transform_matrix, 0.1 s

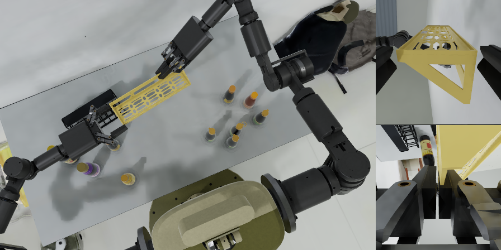R 500 -39 374, -24 79 -56, -97 -15 19, 2. L 431 138 339, 16 -99 1, 98 16 -14, 76. Camera 121 34 1503, 17 -7 -98, -39 -92 0
right matrix: -0.064 -0.970 -0.236 0.500 -0.592 -0.153 0.791 -0.039 -0.804 0.190 -0.564 0.374; gripper: 0.002
left matrix: -0.134 0.978 0.160 0.431 -0.032 0.157 -0.987 0.138 -0.990 -0.138 0.010 0.339; gripper: 0.076

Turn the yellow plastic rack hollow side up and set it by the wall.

right gripper: 0.000
left matrix: -0.138 0.977 0.160 0.429 -0.039 0.156 -0.987 0.151 -0.990 -0.143 0.016 0.343; gripper: 0.078
